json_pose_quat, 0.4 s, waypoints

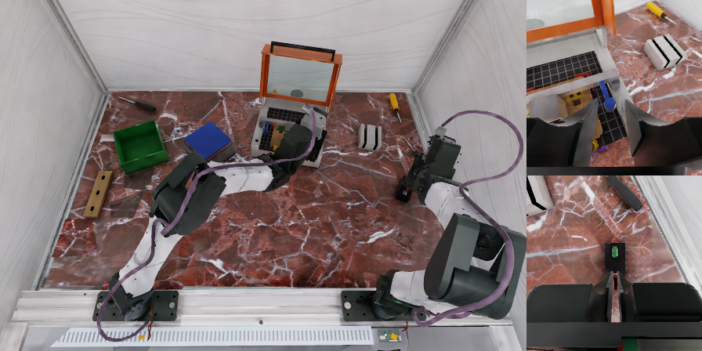R 323 -436 81, 63 -33 -70, -46 -89 1, 6. L 450 -155 109, 82 -51 -25, -53 -85 -1, 34. Camera -120 2 857, 51 -1 -86, 0 -100 1
{"right": {"position": [0.323, -0.436, 0.081], "rotation": [0.096, 0.897, -0.214, 0.375], "gripper": 0.006}, "left": {"position": [0.450, -0.155, 0.109], "rotation": [0.166, 0.761, -0.219, 0.588], "gripper": 0.034}}

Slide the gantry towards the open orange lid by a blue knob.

{"right": {"position": [0.322, -0.435, 0.076], "rotation": [0.094, 0.899, -0.215, 0.369], "gripper": 0.000}, "left": {"position": [0.450, -0.156, 0.110], "rotation": [0.165, 0.761, -0.218, 0.589], "gripper": 0.006}}
